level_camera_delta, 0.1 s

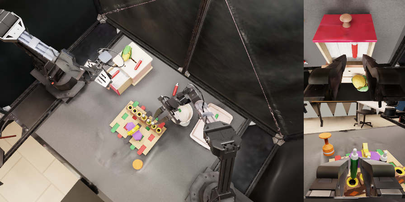R 4 991 196, -78 26 -57, -59 -1 81, 13. L -221 979 430, 36 86 36, -72 1 70, 29. Camera 1107, -1 96 29, 100 1 0

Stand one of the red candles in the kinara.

R501501499500500500487 L502503501500500500501
